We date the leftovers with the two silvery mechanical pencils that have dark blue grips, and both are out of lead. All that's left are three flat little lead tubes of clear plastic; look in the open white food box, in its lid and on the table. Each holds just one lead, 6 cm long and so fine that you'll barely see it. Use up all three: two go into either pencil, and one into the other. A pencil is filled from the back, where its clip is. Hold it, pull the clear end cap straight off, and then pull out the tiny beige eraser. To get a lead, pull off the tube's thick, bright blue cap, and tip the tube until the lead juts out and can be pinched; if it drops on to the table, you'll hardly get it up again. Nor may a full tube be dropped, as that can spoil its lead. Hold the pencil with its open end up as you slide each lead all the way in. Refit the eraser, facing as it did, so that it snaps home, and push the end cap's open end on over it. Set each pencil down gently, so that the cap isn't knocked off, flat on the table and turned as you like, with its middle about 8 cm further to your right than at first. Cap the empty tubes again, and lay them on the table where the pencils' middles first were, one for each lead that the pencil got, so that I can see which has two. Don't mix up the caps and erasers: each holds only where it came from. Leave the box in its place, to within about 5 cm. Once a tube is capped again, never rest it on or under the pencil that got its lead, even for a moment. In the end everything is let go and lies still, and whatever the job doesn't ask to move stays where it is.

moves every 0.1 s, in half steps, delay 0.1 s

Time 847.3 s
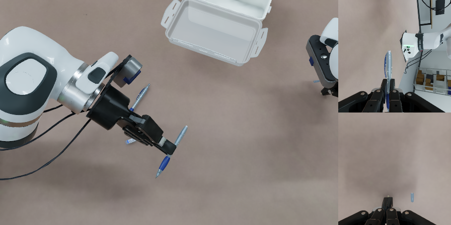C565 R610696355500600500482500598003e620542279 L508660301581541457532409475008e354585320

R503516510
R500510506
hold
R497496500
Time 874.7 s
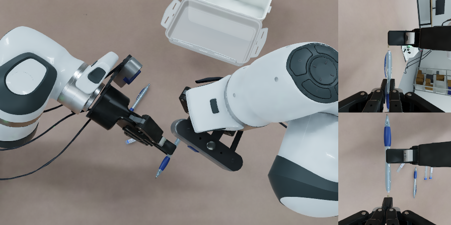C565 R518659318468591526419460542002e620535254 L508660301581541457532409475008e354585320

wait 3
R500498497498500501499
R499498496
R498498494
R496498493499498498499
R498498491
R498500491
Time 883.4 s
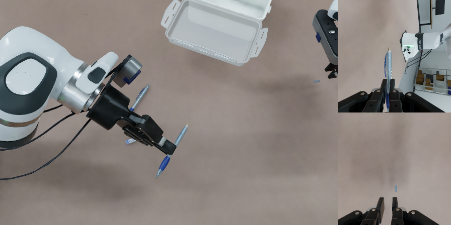C565 R609684362499600500481499598017e624539275 L508660301581540457532409475008e354585320

R502542527
R501538526
R499538524
R499538524
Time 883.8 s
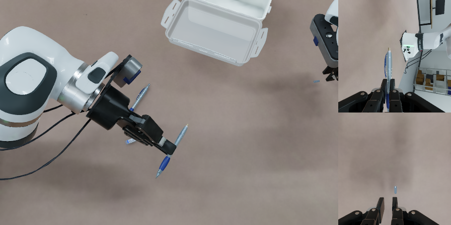C565 R609687362499600500481500598017e623541278 L508660301581540457532409475008e354585320

R501538526
R501532526
R501528526
R501522526
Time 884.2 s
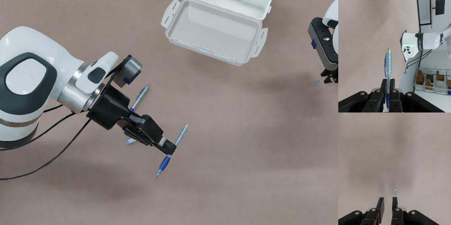C565 R609690362499600500481500598017e622542279 L508660301581540457532409475008e354585320

R499520524
R499518524
R501518523
R501518520
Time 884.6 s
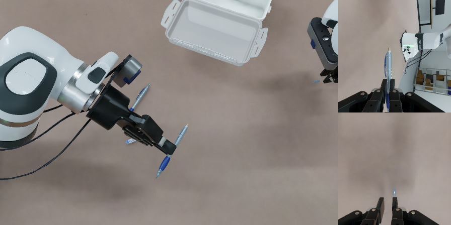C565 R609690363499600500481500598017e622542280 L508660301581540457532409475008e354585320

R502516514
R501510507
hold
R499496498
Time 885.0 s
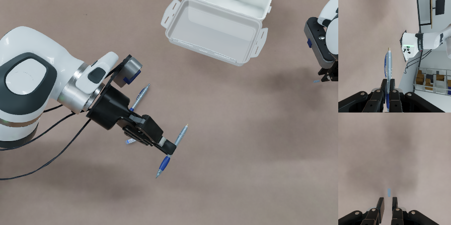C565 R609693365500600499481501598017e620544284 L508660301581540457532409475008e354585320

R497492497
R499492496
R499492496
R499492496
R499492496
R499492496
R499492496
R500494494
R500496494
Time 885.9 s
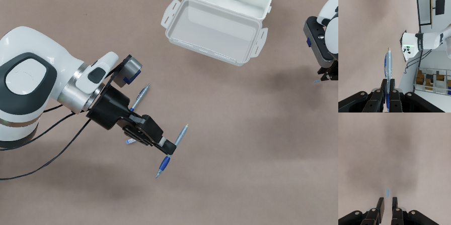C565 R609693366500600500481500598017e620545284 L508660301581540457532409475008e354585320

R501498492
R502500490
R502500490
R502500493
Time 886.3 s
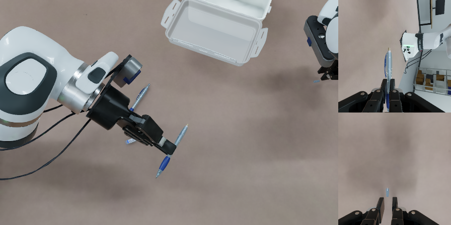C565 R609693366500600500481500598017e620544283 L508660301581540457532409475008e354585320

hold
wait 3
R500510500
R500516500
R500522500
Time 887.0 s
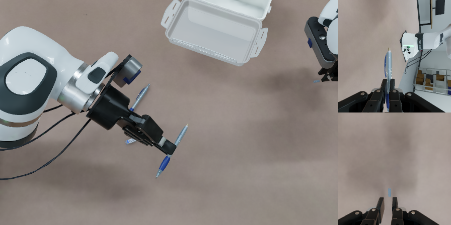C565 R609693365500600499481501598017e620544283 L508660301581540457532409475008e354585320

R500526503
R501530507
R501532510
R502532512
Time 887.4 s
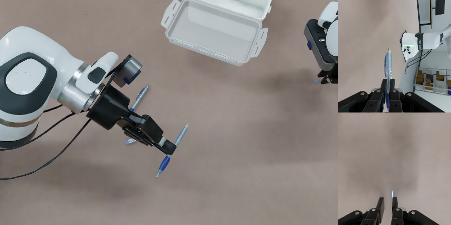C565 R609694364499600499481501598017e620544283 L508660301581540457532409475008e354585320

R503532513
R502530514
R502528514
R502528514
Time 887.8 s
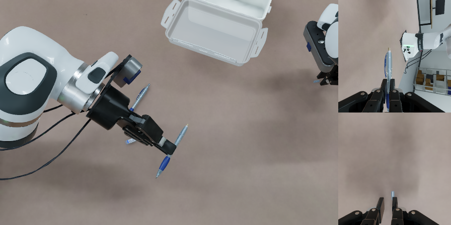C565 R609695363499600499481501598017e620545284 L508660301581540457532409475008e354585320

R502526514
R502526514
R503526516
R503524516
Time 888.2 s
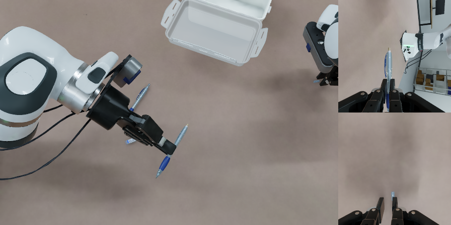C565 R609695363499600499481501598017e620545284 L508660301581541457532409475008e354585320

R502522514
R500516513
R497508513
R498502510
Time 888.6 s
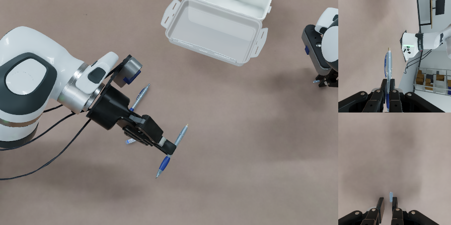C565 R609698364500600499481501598017e619546286 L508660301581541457532409475008e354585320

R498498507
hold
hold
R500498494
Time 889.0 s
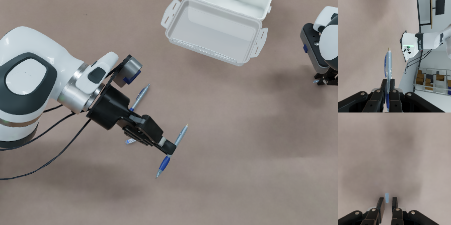C565 R609699366500600500481500598017e618547287 L508660301581541457532409475008e354585320

R500498494
R500498494
R500498494
R500498494
R500498494
R500498494
R500498494
R500498494
R500498494
R500498494
R500498494500502500492
R500498494500502500492
R500498494500502500492
R500498497
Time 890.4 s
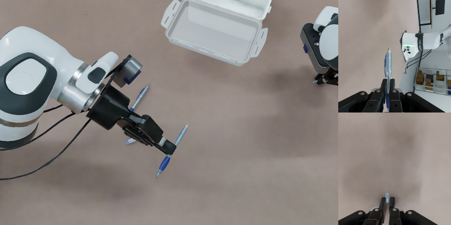C565 R609699366500600500481500598010e618547287 L508660301581541457532409475008e354585320

R500498497
R500498497
R500498497
R500498497
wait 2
R499498498500500500494
R500498500500500500494
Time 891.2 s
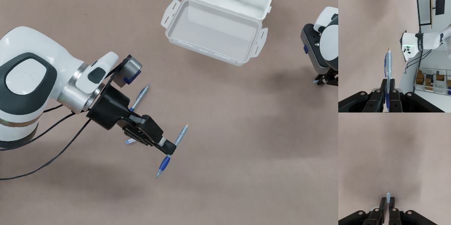C565 R609699365500600499482501598009e618547287 L508660301581541457532409475008e354585320

R498498501500500500495
R500498503
R500498503
R500498503
R500498503
R500498503
R500498503
R500498503
R500488503
R500478503
R494448500503500500496
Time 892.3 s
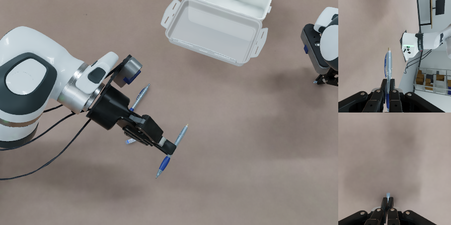C565 R609698365500600499482501598005e619546286 L508660301581541457532409475008e354585320

R489420496504498499496
R472416482510496494496
R455420465516494491496
R440434451521492490496
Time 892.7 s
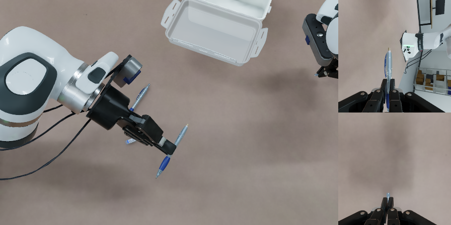C565 R606689365500600502482498598005e621543281 L508660301581541457532409475008e354585320

R451458455518492493496
R450464459520490493496
R451464463522490492496
R444460464524490491496
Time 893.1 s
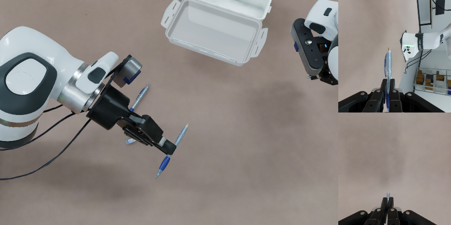C565 R597682358504599509479492597005e624538270 L508660301581541457532409475008e354585320

R451464470519492495496
R445460468520492496496
R442458468523490496496
R432454463525490495496
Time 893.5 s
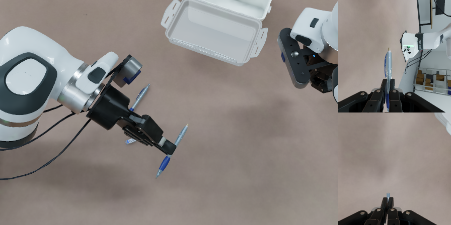C565 R589677353507598518476484596005e626536264 L508660301581541457532409475008e354585320

R440464466520490496496
R436462465519488497496
R436460468519486497496
R429456465519484495496
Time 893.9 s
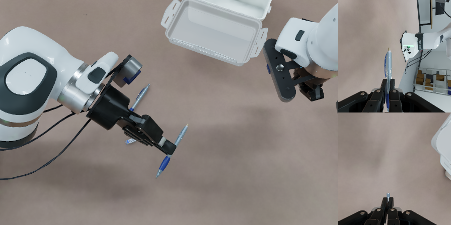C565 R580671348508596528472475593005e628534258 L508660301581541457532409475008e354585320

R441464471515486496496
R436464470514480498496
R428466474514476498496
R420464473516472500496
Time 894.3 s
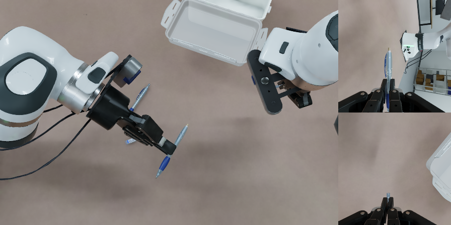C565 R570666343507593535466469589005e629534254 L508660301581541457532409475008e354585320

R434472477513476500496
R426474484510470502496
R417474489507462505496
R425478495504462505496
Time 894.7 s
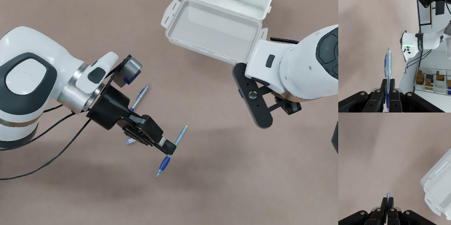C565 R561663339502592540456465583005e630534252 L508660301581541457532409475008e354585320

R417480497502456506496
R409482501499450508496
R398486500496444511496
R395488502493442511496
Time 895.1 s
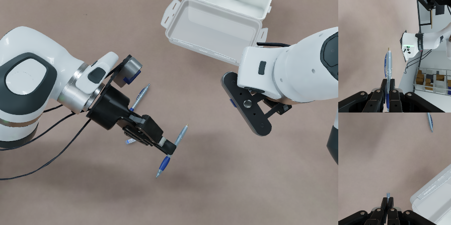C565 R551660337491591539442463572005e630534251 L508660301581541457532409475008e354585320

R392494505493442511496
R389498507495442509496
R390506493496450508496
R394512479500460506496
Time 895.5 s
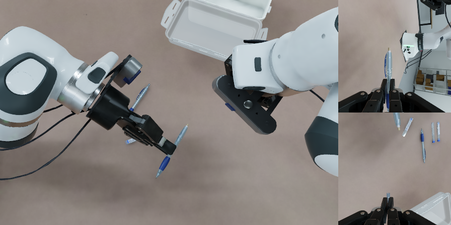C565 R538656334475592530426462556005e628534252 L508660301581541457532409475008e354585320

R404516473501468504496
R420516470503478503496
R436516473503486503496
R447514477503492500496
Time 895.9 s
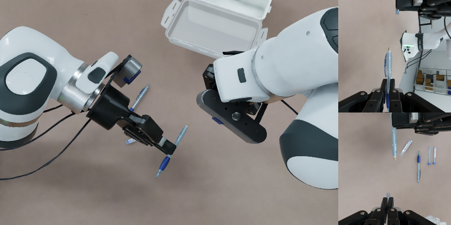C565 R528657327469592525420461545005e625534253 L508660301581541457532409475008e354585320

R452512480
R456512485
R461512491
R467512499
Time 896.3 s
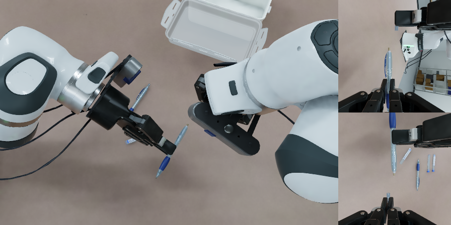C565 R524657322468592524419461544005e624534253 L508660301581541457532409475008e354585320

R469512500
R467514499
R466514497
R466514494
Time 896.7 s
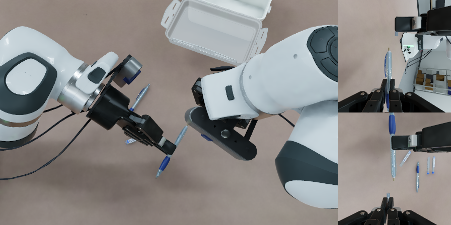C565 R523657321468592524420461544005e624534252 L508660301581541457532409475008e354585320

R467514499
R471514503
R472514508
R475514511
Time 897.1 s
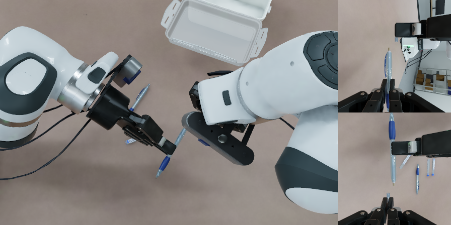C565 R522657319468592524420461544005e624534252 L508660301581541457532409475008e354585320

R475512511
R475512511
R476512509
R481510508
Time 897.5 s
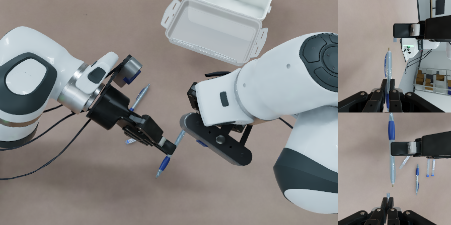C565 R521658319469592525419461543005e623535253 L508660301581541457532409475008e354585320

R488506507
R497502505
R501496504
R506494500
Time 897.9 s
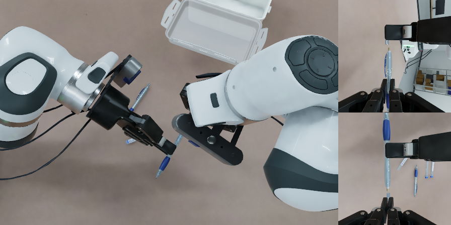C565 R518660320469592525419460543005e619535255 L508660301581541457532409475008e354585320

R506494498
R505494496
R505494496
R505494496
R505494496
R506494498
R506494498
R506496498
